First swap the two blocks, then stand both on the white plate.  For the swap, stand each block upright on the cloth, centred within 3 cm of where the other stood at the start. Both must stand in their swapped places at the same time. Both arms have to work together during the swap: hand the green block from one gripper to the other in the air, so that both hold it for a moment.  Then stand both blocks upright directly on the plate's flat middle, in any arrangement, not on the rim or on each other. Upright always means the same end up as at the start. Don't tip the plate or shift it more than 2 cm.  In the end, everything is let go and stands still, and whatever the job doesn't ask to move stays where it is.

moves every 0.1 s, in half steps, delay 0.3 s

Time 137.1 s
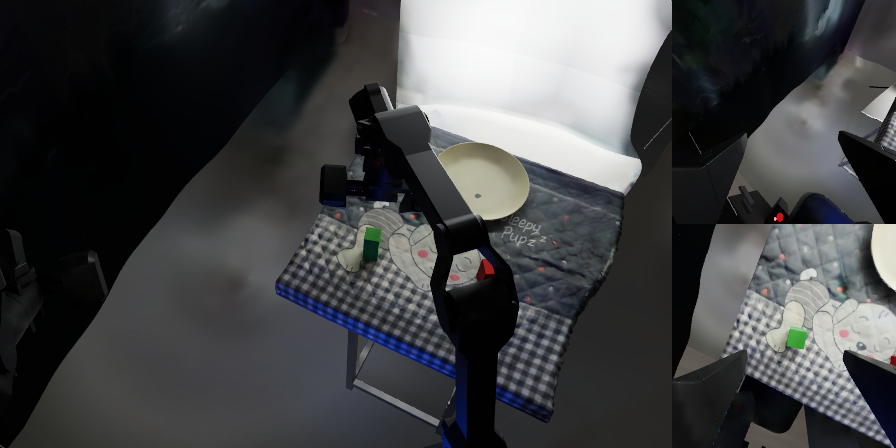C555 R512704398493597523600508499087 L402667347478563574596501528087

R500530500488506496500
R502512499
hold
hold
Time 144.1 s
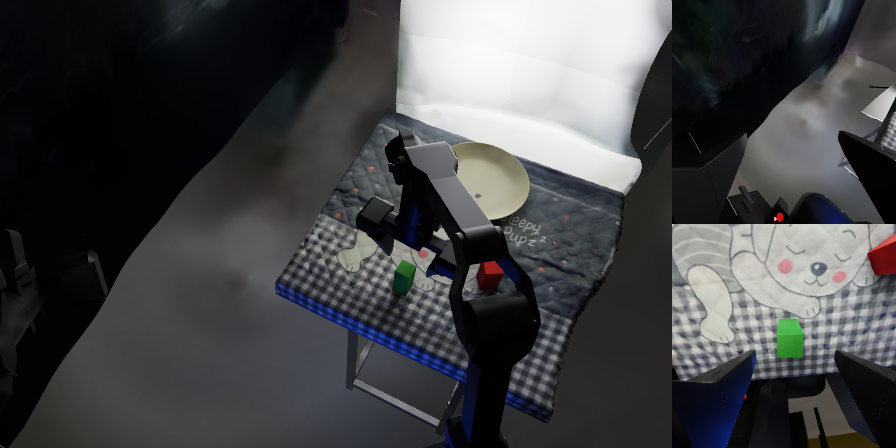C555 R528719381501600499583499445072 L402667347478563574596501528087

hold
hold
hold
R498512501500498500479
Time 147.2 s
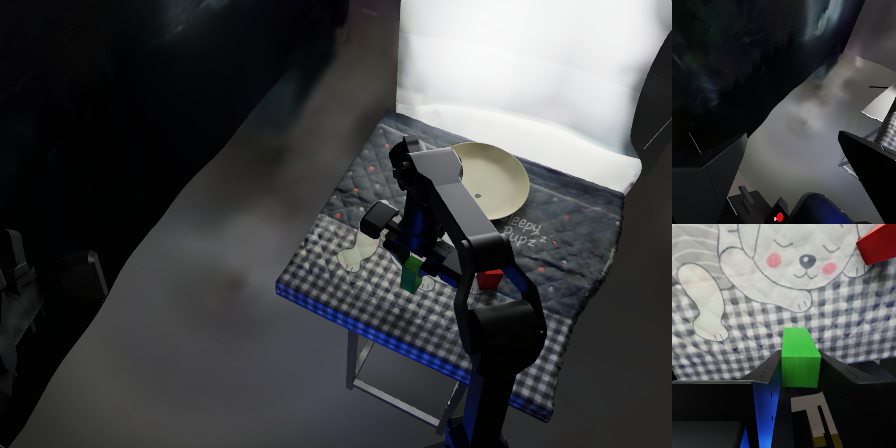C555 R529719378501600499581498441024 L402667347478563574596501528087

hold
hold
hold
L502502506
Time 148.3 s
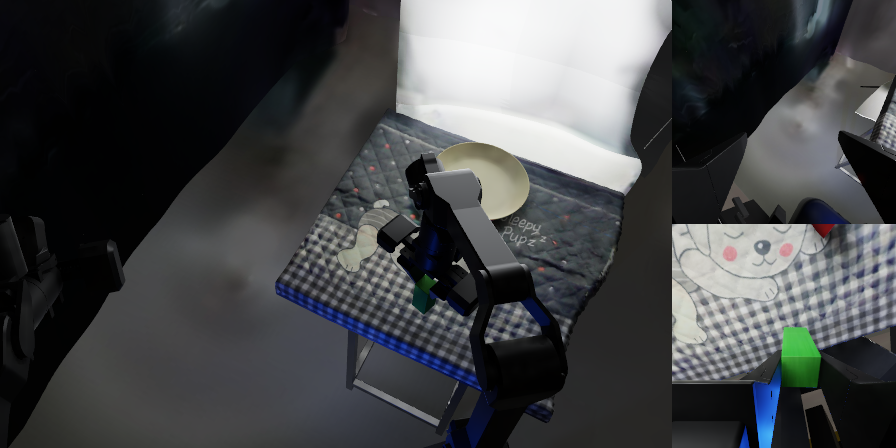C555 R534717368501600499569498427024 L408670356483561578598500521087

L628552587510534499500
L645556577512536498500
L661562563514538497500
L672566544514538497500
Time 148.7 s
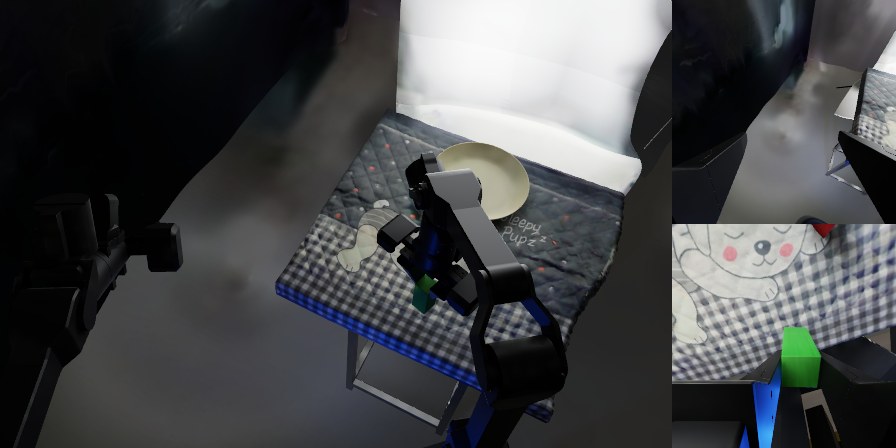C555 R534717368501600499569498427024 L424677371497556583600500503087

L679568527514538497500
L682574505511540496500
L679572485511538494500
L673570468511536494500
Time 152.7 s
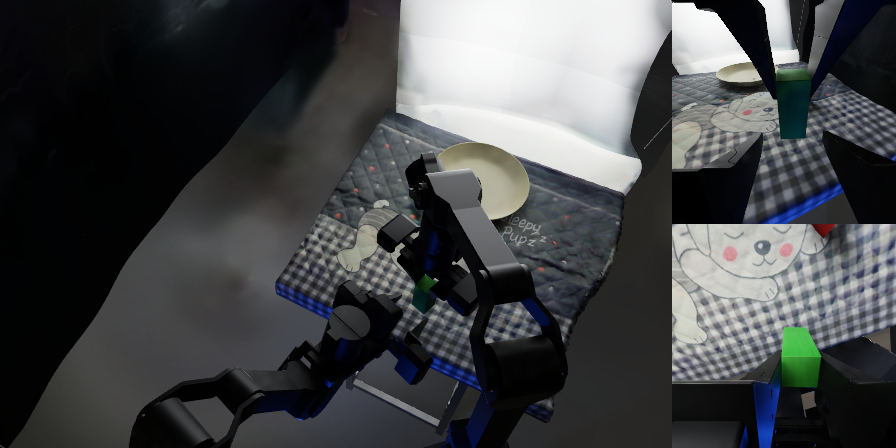C555 R534717368501600499569498427024 L530723362570530565568499427056

L508500506
L506502506
L508502506
L506502506
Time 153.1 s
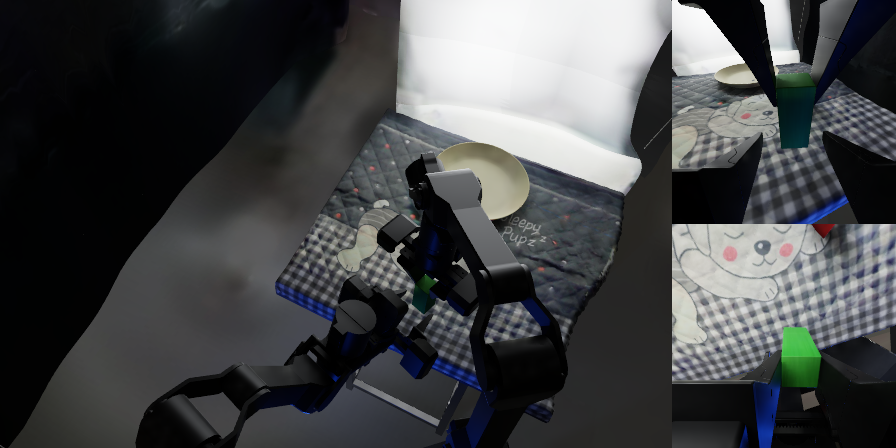C555 R534717368501600499569498427024 L532723364570529565568499427056

L506500506
L506502506
L506502506
L506500506
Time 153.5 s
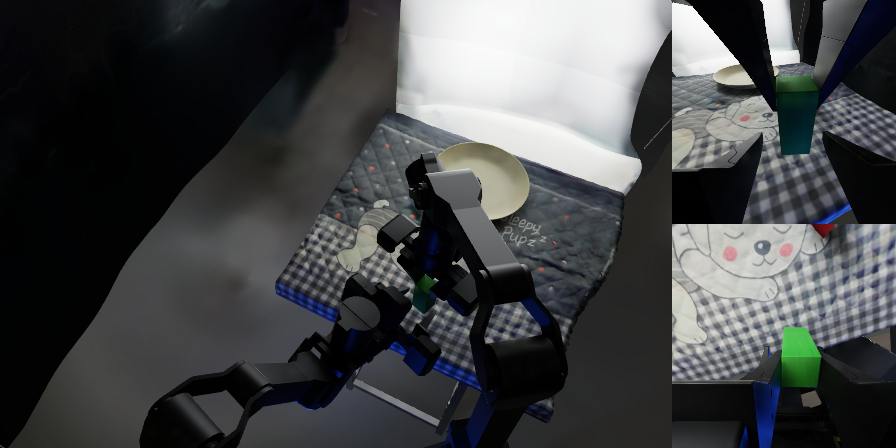C555 R534717368501600499569498427024 L533723366570530565568499427056

L506502506
L508502506
L506500506500500500460
L506500506500500500460
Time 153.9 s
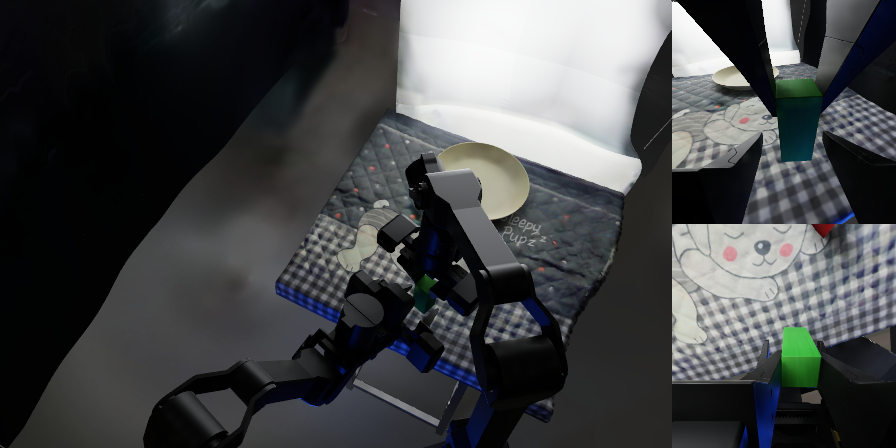C555 R534717368501600499569498427024 L535723367570530565568499427056

L506500504500500500472
L503500501500500500490
L500500500500500500491
L499502498498500501491
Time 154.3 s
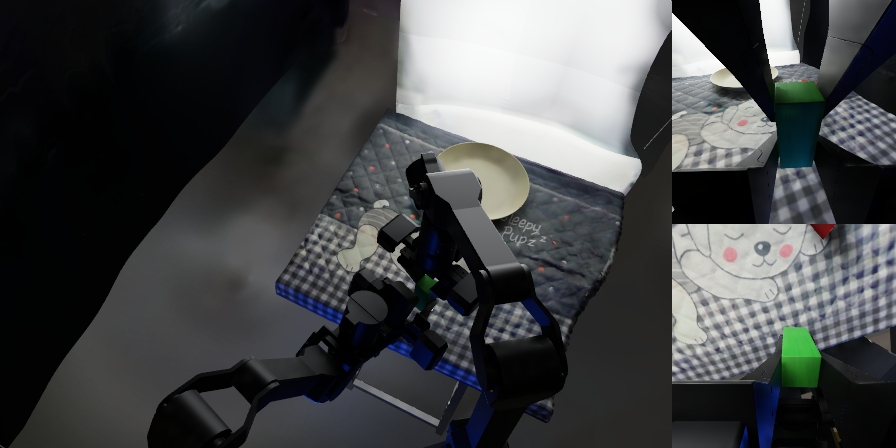C555 R534717368501600499569498427024 L536723368570530565568499427024

L500502500498500501491
hold
hold
hold
R498500501500500500540
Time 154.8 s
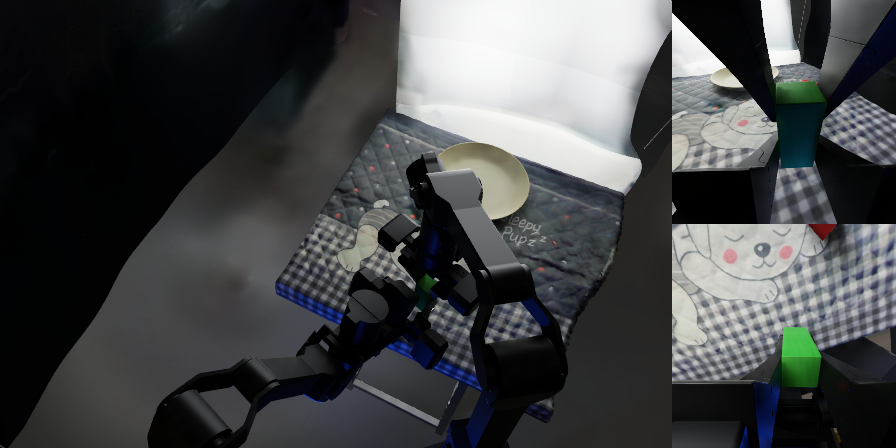C555 R534717368502600499568498427024 L536723368570530565568499427024

R498500501500500500540
R498498501500500500539
R504498501499500498517
R527466524
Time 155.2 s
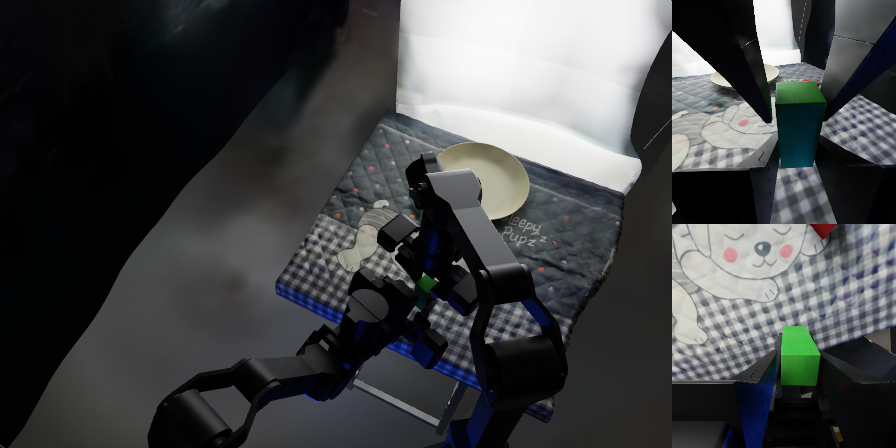C555 R534717368501600499569498427033 L536723368570530565568499427024

R553436549
R540450537
R512484511
hold
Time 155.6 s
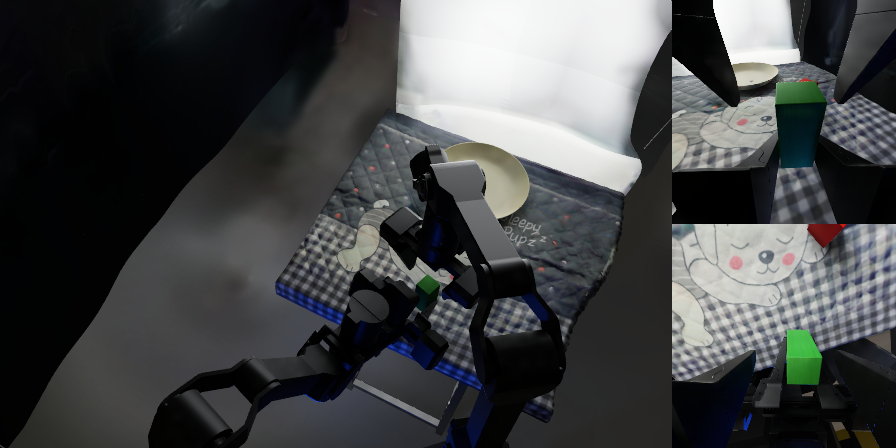C555 R536713371501600499568499427072 L536724368570530565568499427024

hold
hold
hold
hold
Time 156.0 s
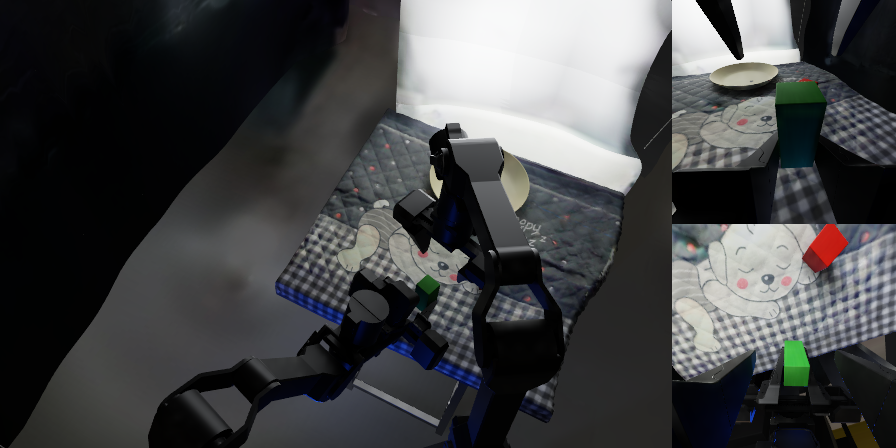C555 R540709374501600499569498428072 L536724368570530565568499427024

R511506507500508500500
R536520524500532500500
R569538542500560500500
R593550548500578500500
R604554544502582499500
R596550532502572499500
R565534518500546500500
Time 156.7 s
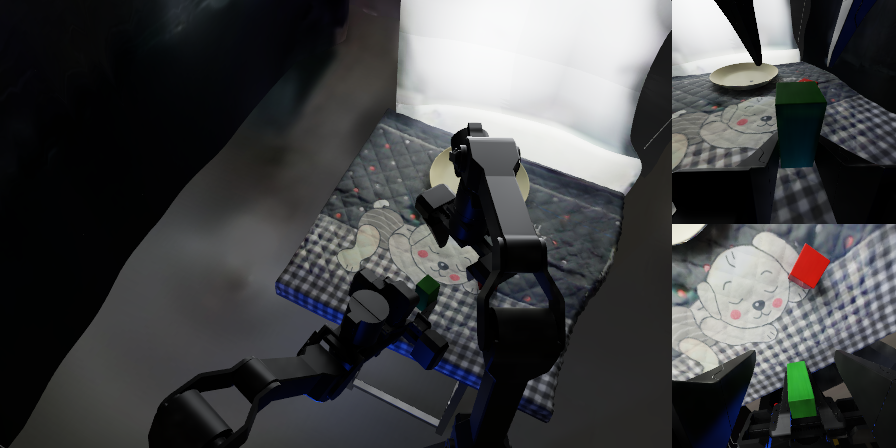C555 R549714380501600498546498412072 L536724368570530565568499427024

R528512507500518500500
R505500502
hold
hold
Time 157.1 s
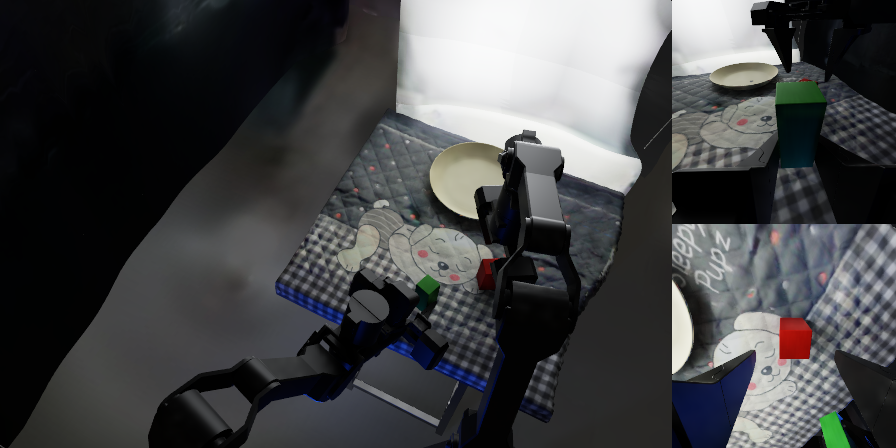C555 R566723385501600497506497400072 L536724368570530565568499427024

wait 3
R501512502500502500483
R503524501500500500483
R502530499500500500494
R504532499498500501507
R504528499
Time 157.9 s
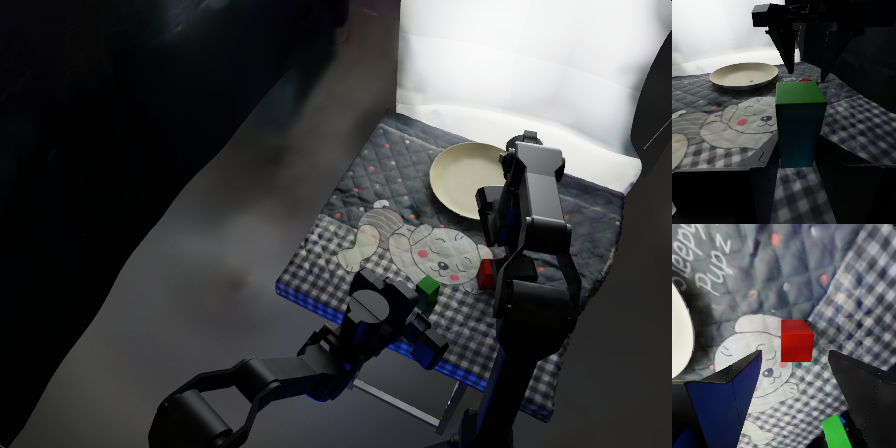C555 R566724386501600498506498400054 L536724368570530565568499427024

R504528499
R502520499
R500514500
R500510500
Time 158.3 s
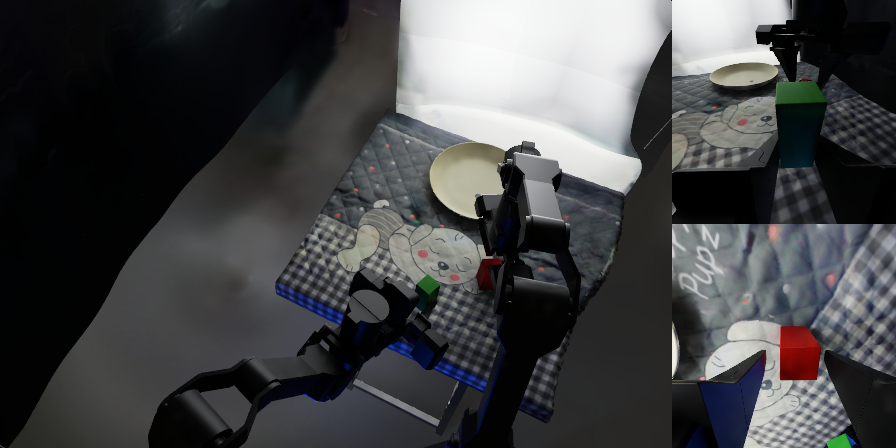C555 R566729385501600497505497400053 L536724368570530565568499427024

R500506500500500500466
R500502500500500500466
R499502498500500500479
R499502498500500500491
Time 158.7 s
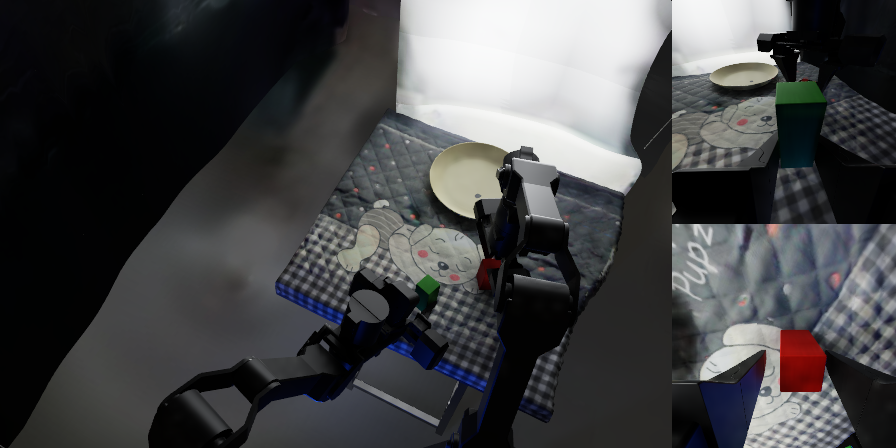C555 R567732385501600497506497400046 L536724368570530565568499427024

R499502498500500500491
R500502500500500500491
R502464499
R499426498
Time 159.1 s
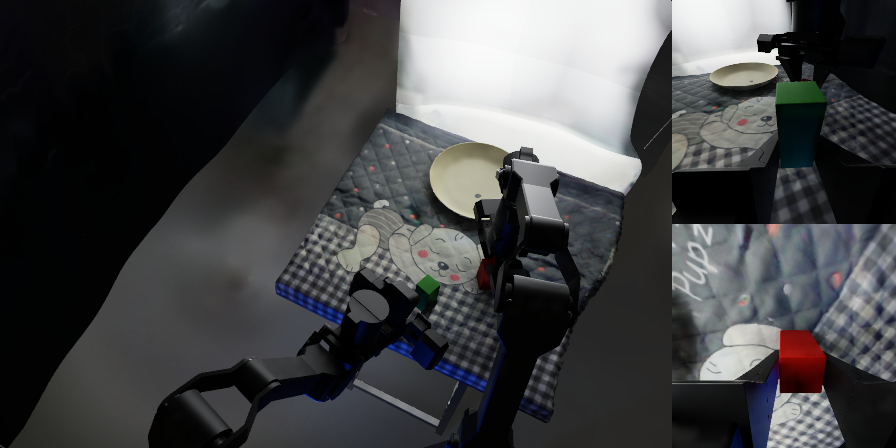C555 R567732385501600498506498400028 L536724368570530565568499427024

R500440500
R500478500
hold
hold
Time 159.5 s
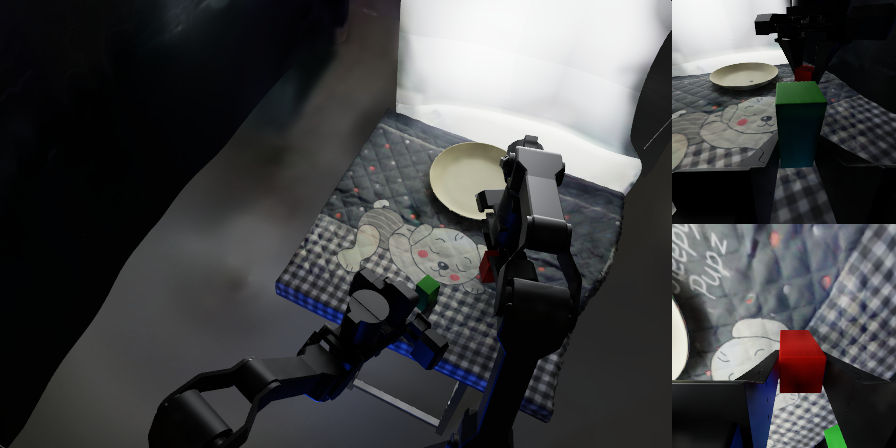C555 R567724385501600498506498400028 L536724368570530565568499427024

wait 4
R497500503500496500490
R490500508500488500490
R478502516500474500490
R465502521500460500490
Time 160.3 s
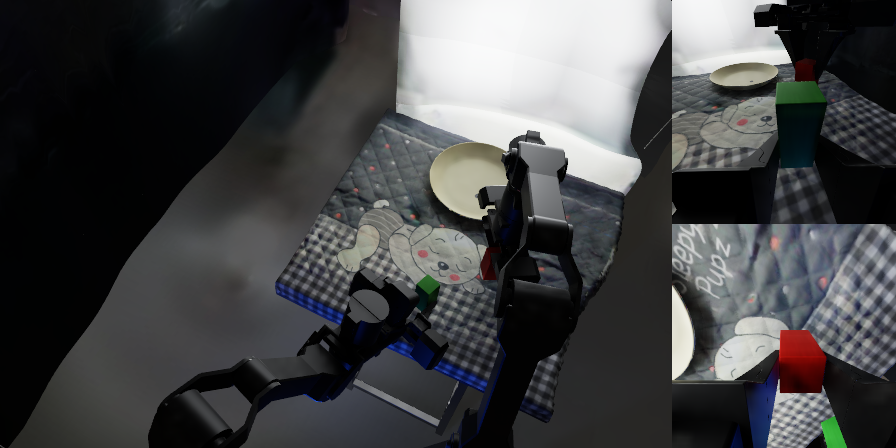C555 R567723385501600498506498400028 L536724368570530565568499427024

R456502526500448500490
R447502529500438500490
R436504530500430500490
R430504531500426500490
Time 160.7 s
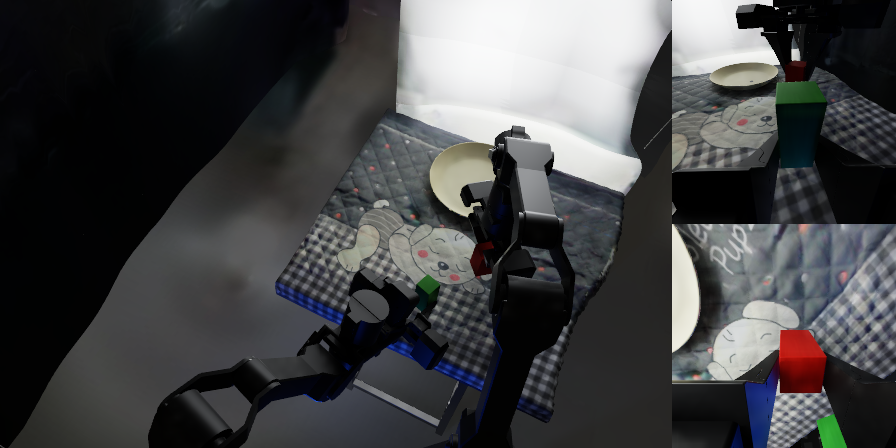C555 R563724388501600498521498402028 L536724368570530565568499427024

R423506529500422500490
R420506526500418500490
R417506522500418500490
R417506518500420500490
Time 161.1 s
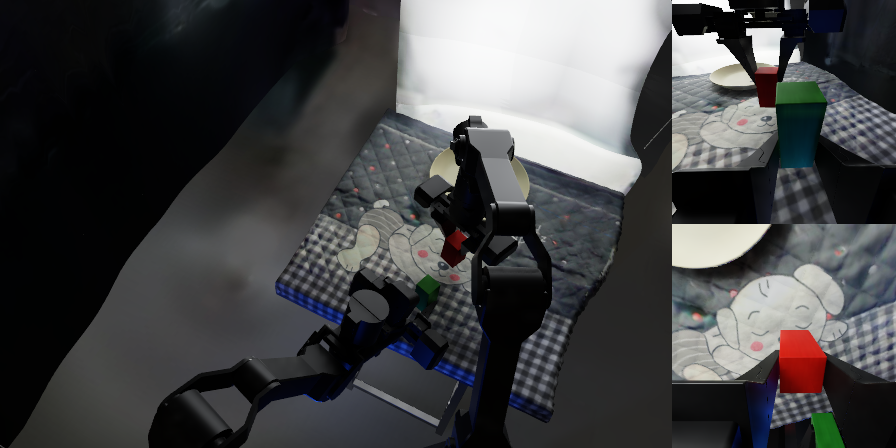C555 R548725394501600498569498427028 L536724368570530565568499427024

R418508514500422500490
R423508510500428500490
R428506506500434500490
R437506503500444500490
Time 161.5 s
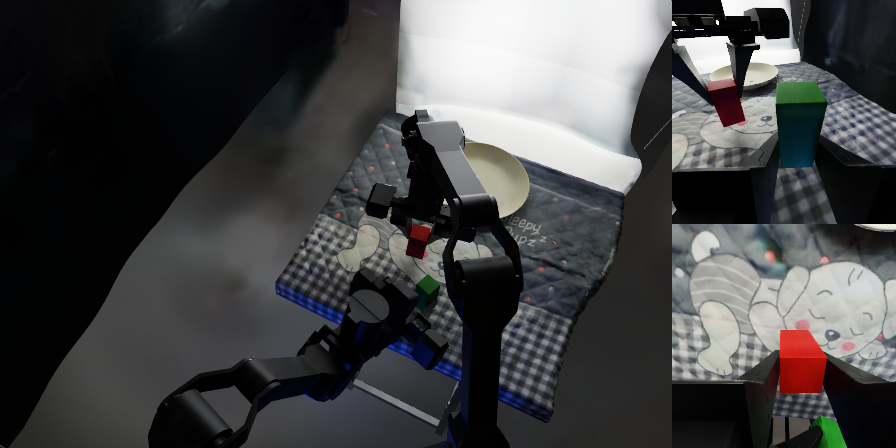C555 R533726397501600499595499469028 L536724368570530565568499427024

R448504501500454500490
R463504502500466500490
R479502501500480500490
R494500500500492500490
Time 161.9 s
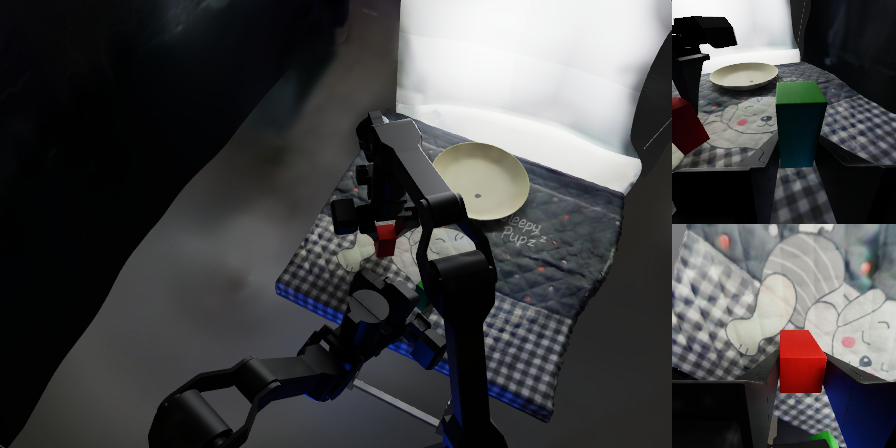C555 R518727398500600499599500515028 L536724368570530565568499427024

hold
hold
hold
hold
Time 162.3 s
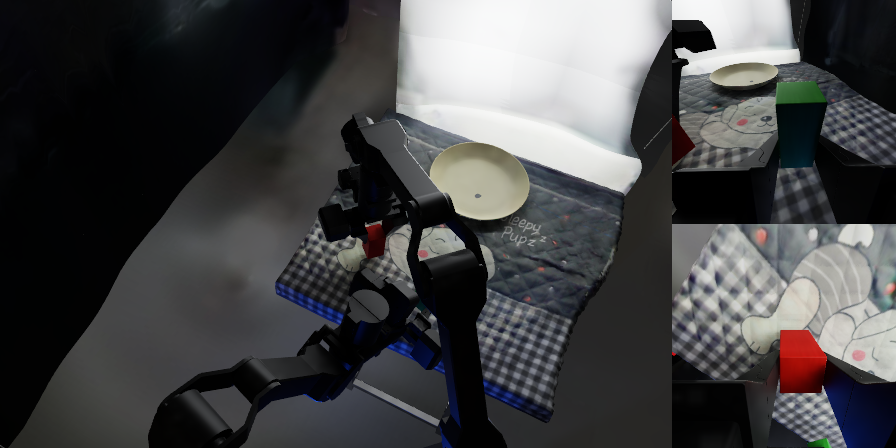C555 R513728398500600499595500531028 L536724368570530565568499427024

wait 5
L503500503
L514500510
L531500521
L544506529500496500490
L552506535
L559508537
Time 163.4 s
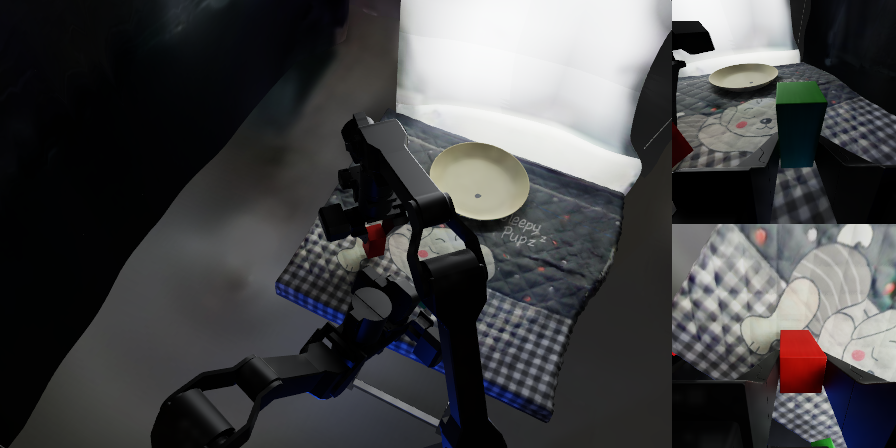C555 R513728398500600499595500531028 L538723370570530565568499427024

L562512538500496500490
L561514536
L561514530500496500490
L558514527500496500490
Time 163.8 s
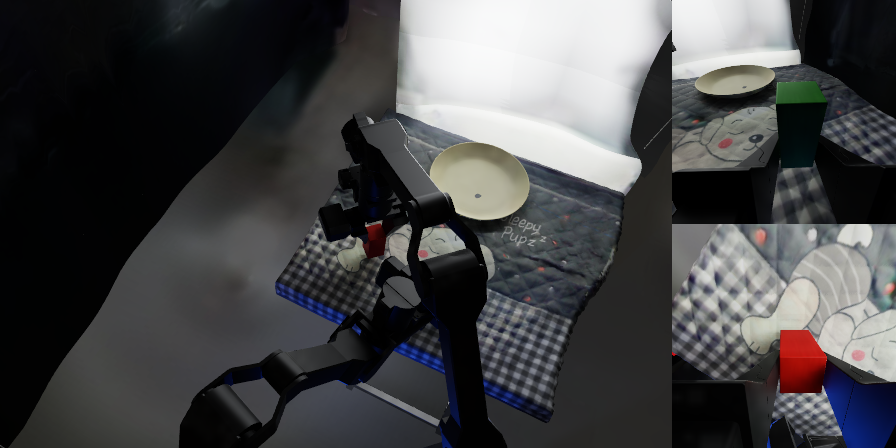C555 R513728398500600499595500531028 L549726376569530566569499428024

L551514520
L543512513500496500490
L533510510
L522510507
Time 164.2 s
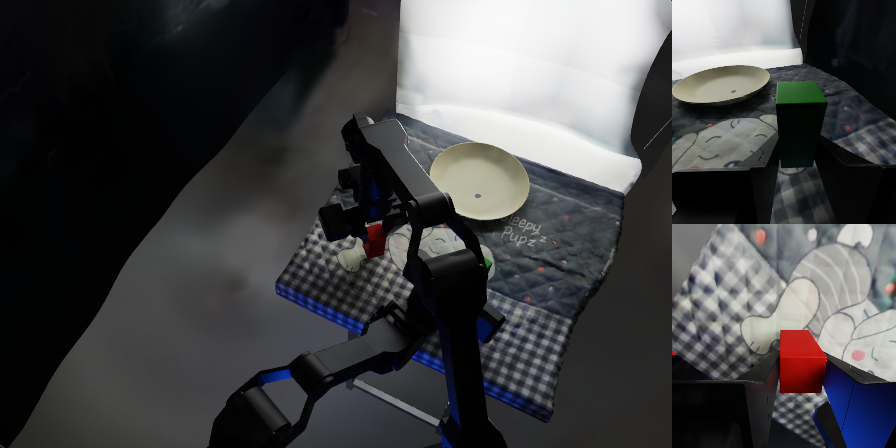C555 R513728398500600499595500531028 L561729382567530568571500430024

L512508504
L505504502
hold
hold
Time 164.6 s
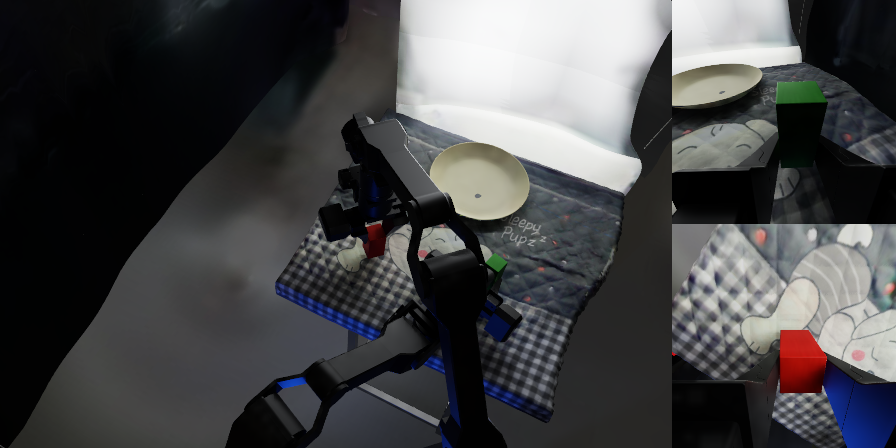C555 R513728398500600499595500531028 L568732384566530569572500431024

hold
hold
R500504500 L499504498
R500508500 L499508498
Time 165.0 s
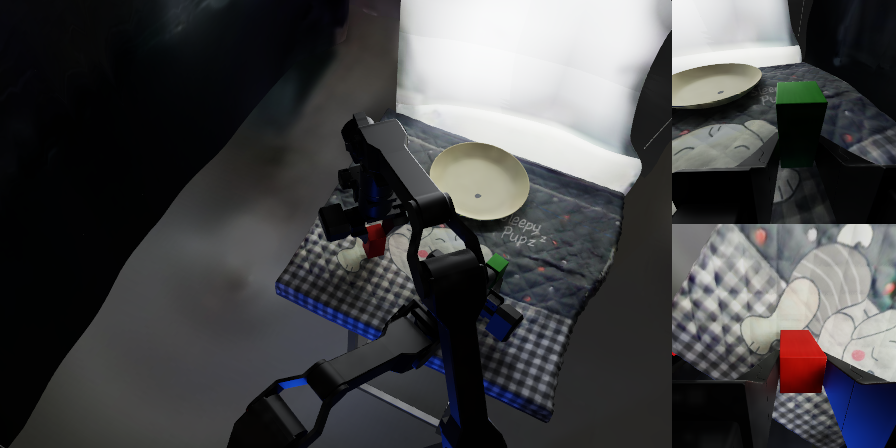C555 R513728398500600499595500531028 L568732384566530569572500431024

R500510500 L500512500
R500508500 L500506500
R500510500 L500508500
R500510500 L500508500
R500508500 L500510500
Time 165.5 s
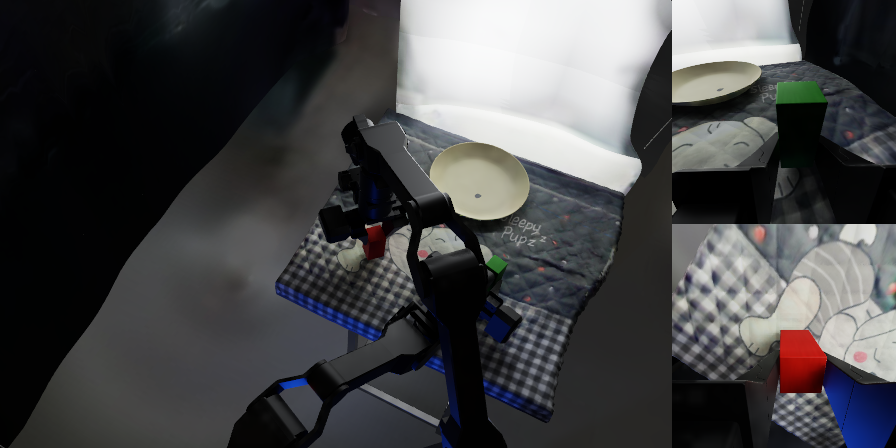C555 R514729398500600499595500531028 L568733384566531569572500431023

R500508500 L500508500
R500508500 L500508500
R500508500 L500510500
R500510500 L500510500
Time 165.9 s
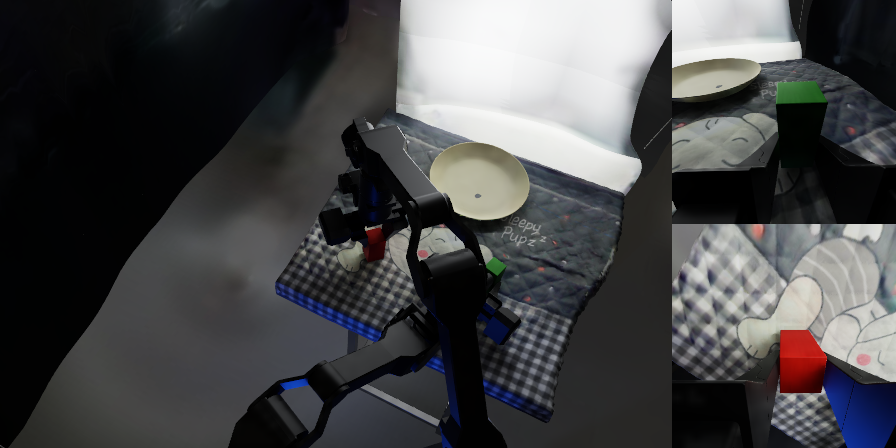C555 R514731398500600499595500531028 L568735384566531569572500431023

R501510502 L500512500
R500512500 L500514500
R500500500 L500500500
R500500500 L500500500
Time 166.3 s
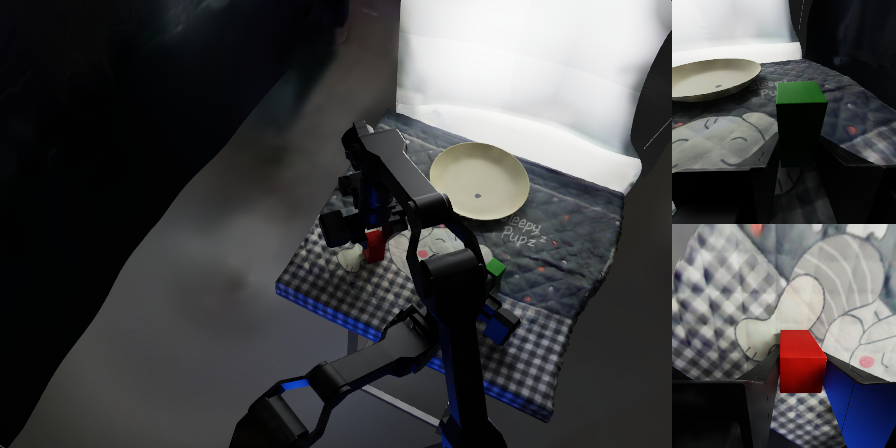C555 R514732398500600499595500531028 L568735384566530569572500431023

hold
L500506500
L500504500
R500502500500500500540 L500500500500500500540
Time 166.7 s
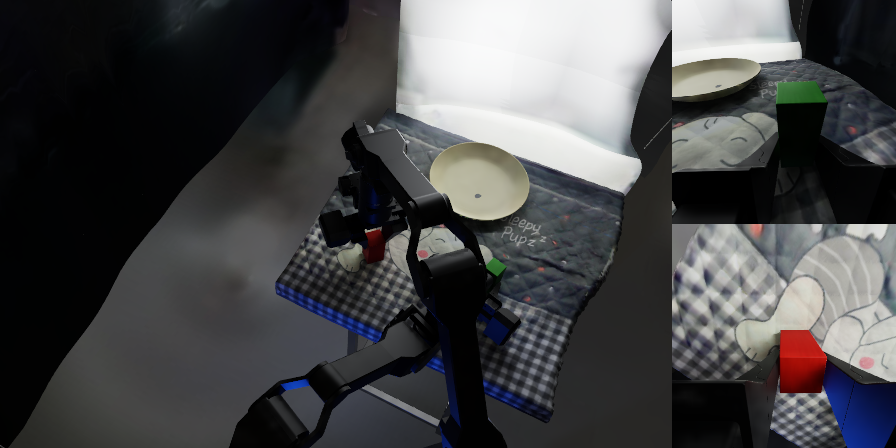C555 R514733398500600499595500531028 L568735384566530569572500431023

R500500500500500500540 L500500500500500500540
R500498500500500500535 L497500499500500500539
R500496500500500500513 L500496500500500500517
R500472500 L474470473
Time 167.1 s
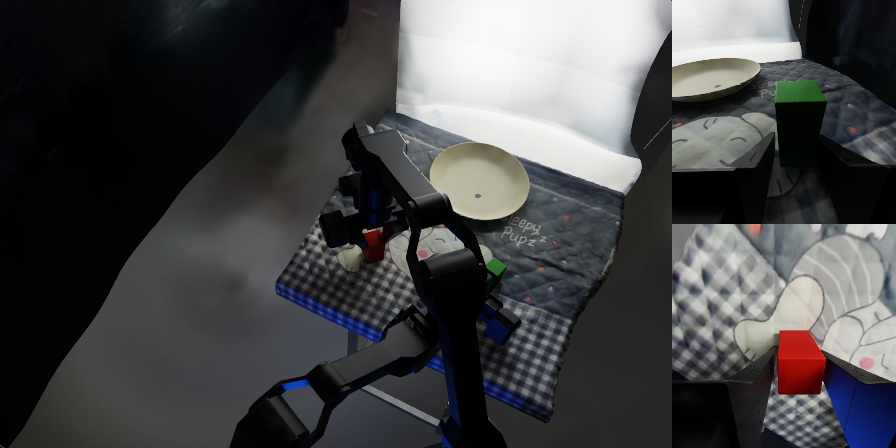C555 R514733398500600499595500531048 L568736384566530569572500431044

R500446500 L448448446
R501430502 L433430434501514497500
R500428500 L431428435502526499500
R498456501 L459452461502520499500
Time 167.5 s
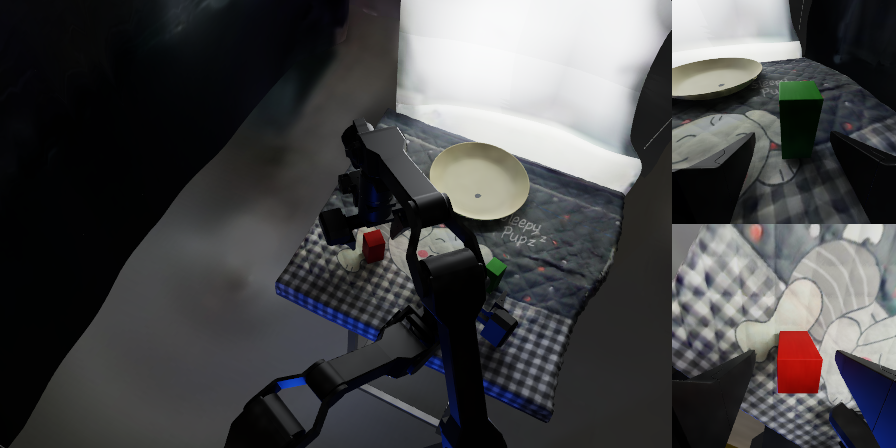C555 R514730398500600499595500531073 L564733381566531569572500431071

R498484501 L487486488500508500500
hold
hold
hold
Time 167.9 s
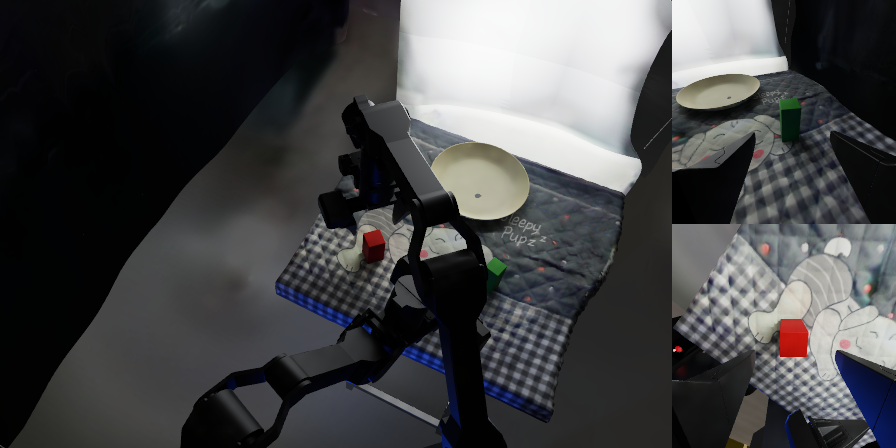C555 R514719398500600499595500531073 L554721372574529561564500423071

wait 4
L492496501500498500500
L463488509497494503500
L424478514494490508500
L387472516491484510500
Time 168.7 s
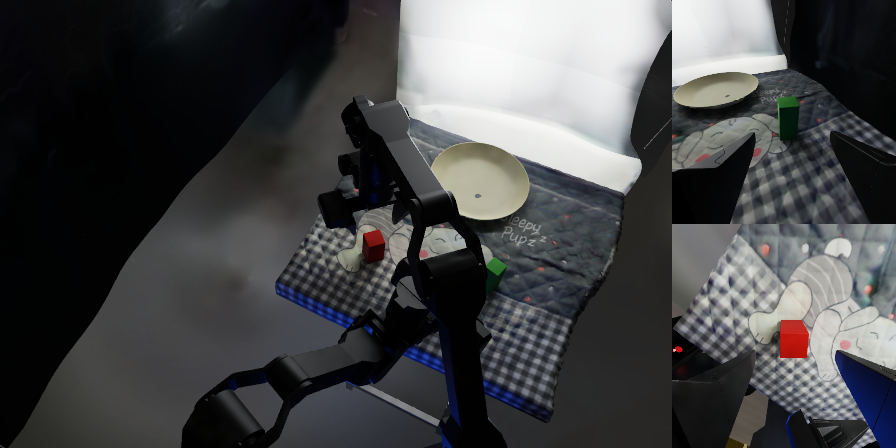C555 R514719398500600499595500531073 L554721371574530561564499423071

L361472508488480513500
L344478495486478513500
L337484480486480513500
L337492470485480512500
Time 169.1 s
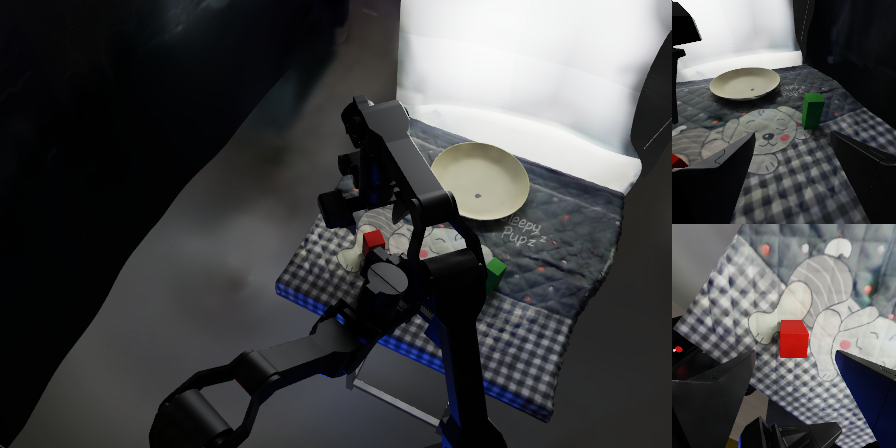C555 R514719398500600499595500531073 L538716374567536565570499429071

L352502458485480512500
L377508456487482511500
L408510460490488508500
L442506473493492505500
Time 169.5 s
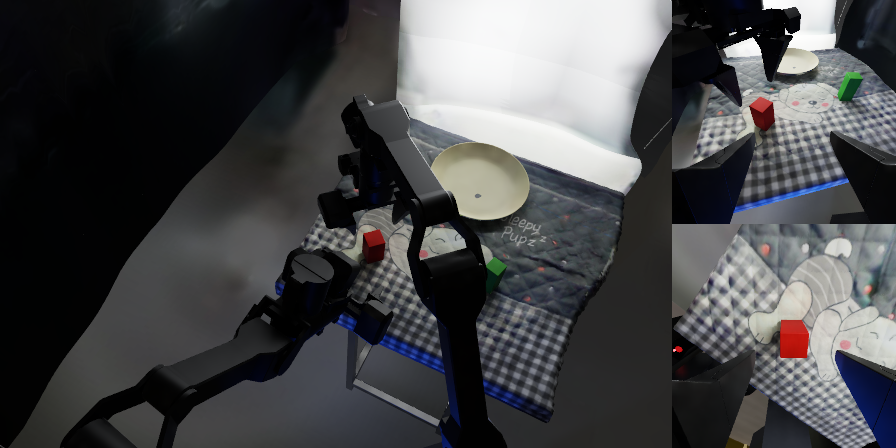C555 R513719398500600499595500531073 L505711370553548570580499440071

L475506488
L496502495
hold
hold
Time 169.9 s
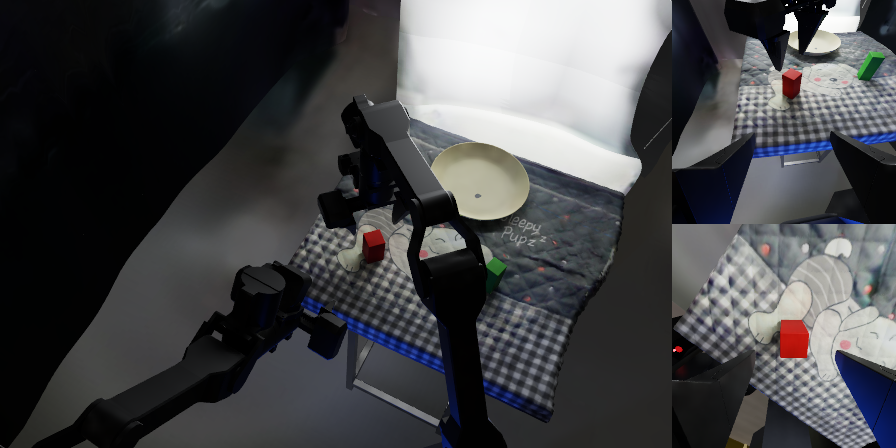C555 R513719398500600499595500531073 L489712364545554571585499447071

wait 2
R504500499502502499500
R513500502506508498500
R531498504509516497500
R546496503513524495500
R558496503517530494500
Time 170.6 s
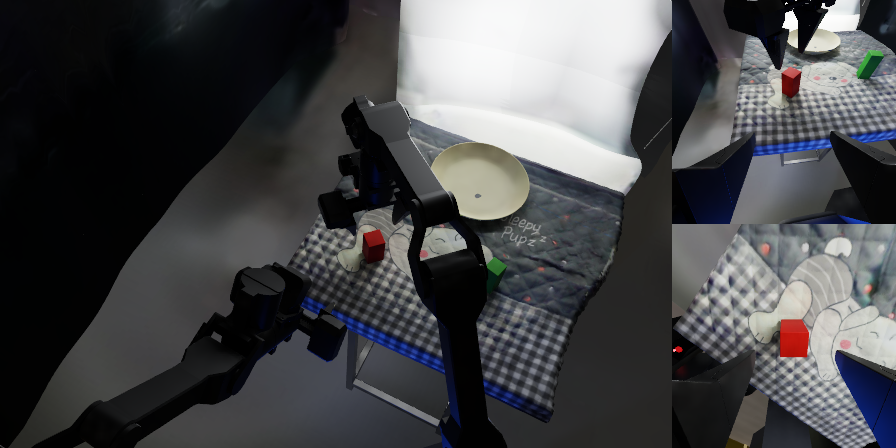C555 R514719398500600500595500530073 L489712363545555570584499447071

R568498500519536493500
R576496495523542492500
R582498486525546491500
R585498481527548493500
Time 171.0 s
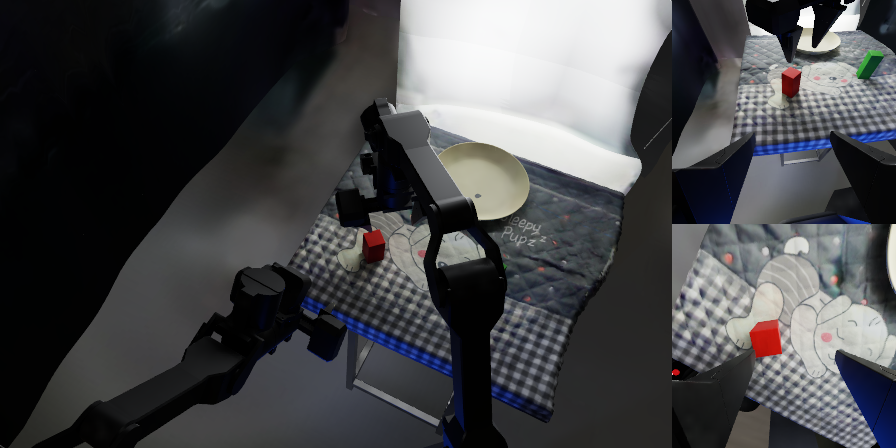C555 R523719399504600509599494513073 L489712363545555570584499447071

R586500474529548492500
R584504467529548492500
R580506462528546495500
R575506459528544495500
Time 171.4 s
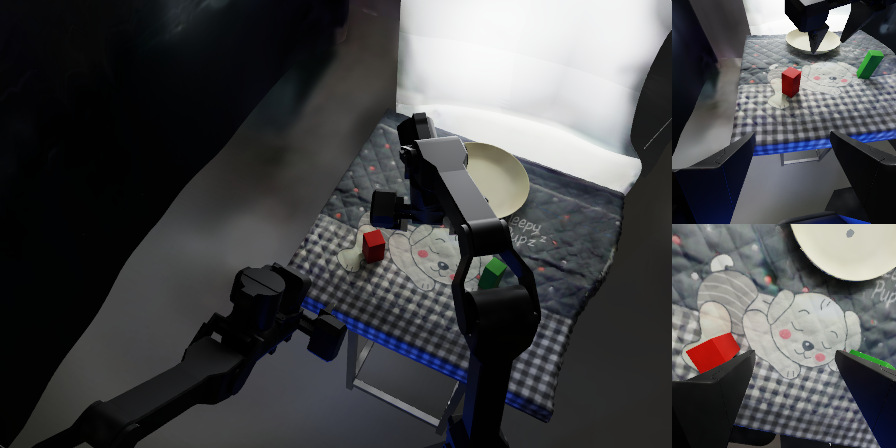C555 R539718396515596523597489480073 L489712363545555570584499447071

R564506459526540495500
R554508460522536497500
R545508465518530498500
R533506474515522499500
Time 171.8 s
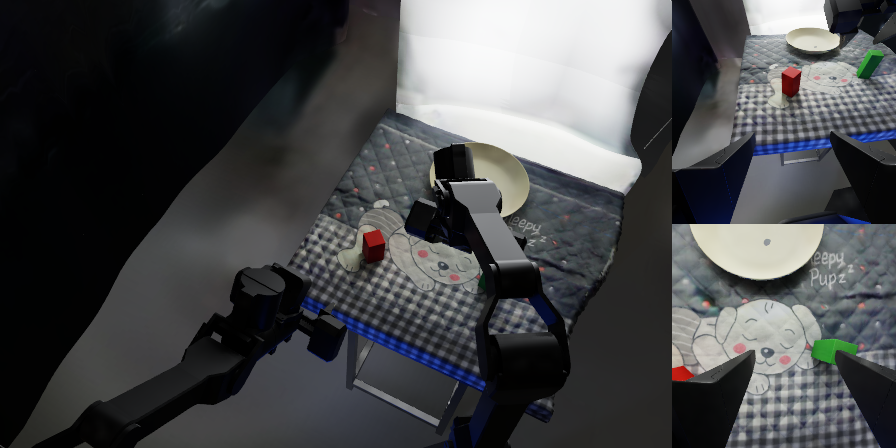C555 R554719390527590533588491452073 L489712363545555570584499447071

R520502485508512499500
R506500494
hold
hold
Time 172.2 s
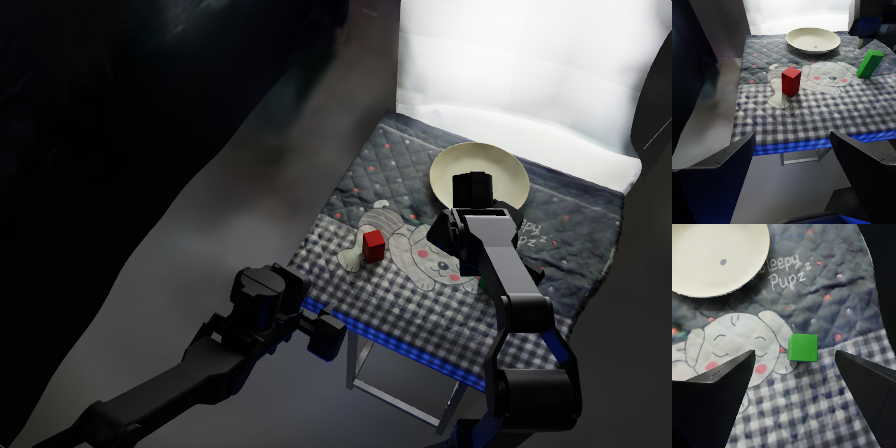C555 R563720383537585538575498434073 L489712363545555570584499447071

hold
hold
hold
hold
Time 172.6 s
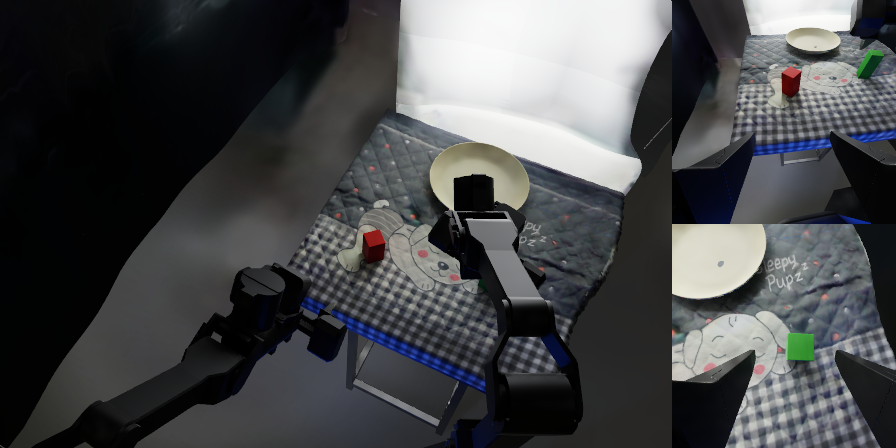C555 R564720383537584539574498433073 L489712363545555570584499447071

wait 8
R507510502500502500478
R515518506500504500478
R513516506500504500492
R508518506500504500510
R508524504
R506520504
